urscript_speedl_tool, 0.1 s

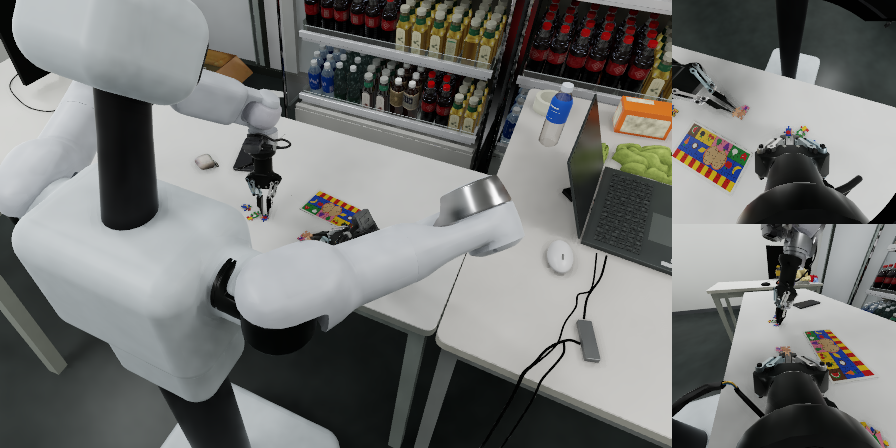R -60 969 909, -65 49 58, 66 0 75, 10. L -195 967 997, -3 97 -26, -99 0 14, 14. Camera 978, 0 71 70, 100 0 0

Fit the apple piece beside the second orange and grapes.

speedl(in_tool([0.000, 0.000, 0.000, 0.00, 0.00, 0.00]), a=5) # right
rq_move(227) # right
speedl(in_tool([0.007, -0.001, -0.034, 0.00, 0.00, 0.00]), a=5) # left
rq_move(221) # left
